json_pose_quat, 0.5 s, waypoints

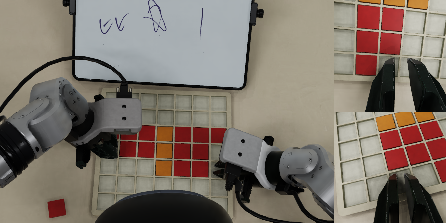R 253 -102 14, 22 68 -70, 95 -30 1, 8. L 286 65 34, -10 -40 -91, -99 0 11, 14. Camera -4 7 864, 39 -3 -92, -4 -100 2
{"right": {"position": [0.253, -0.102, 0.014], "rotation": [0.225, -0.741, -0.547, -0.317], "gripper": 0.008}, "left": {"position": [0.286, 0.065, 0.034], "rotation": [0.183, 0.700, -0.683, 0.105], "gripper": 0.014}}

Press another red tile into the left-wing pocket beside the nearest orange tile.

{"right": {"position": [0.250, -0.102, 0.011], "rotation": [0.228, -0.745, -0.546, -0.306]}, "left": {"position": [0.239, 0.117, 0.036], "rotation": [0.193, 0.716, -0.648, 0.173], "gripper": 0.036}}
